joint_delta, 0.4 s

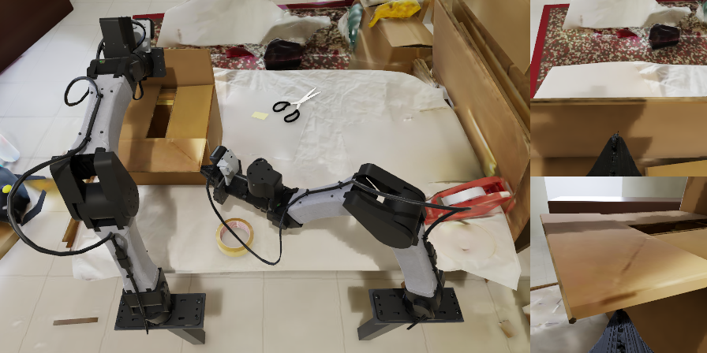R joints 60 121 69 52 -2 0, 294 208 186, 47 88 -2, 88 -47 1, 0. L joints 3 109 110 -31 6 2, 562 329 308, 86 -5 -51, -5 -100 2, 0. Camera -162 49 844, 55 0 -84, -2 -100 -1

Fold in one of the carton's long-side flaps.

R472456695193470496500 L495498517528467491500
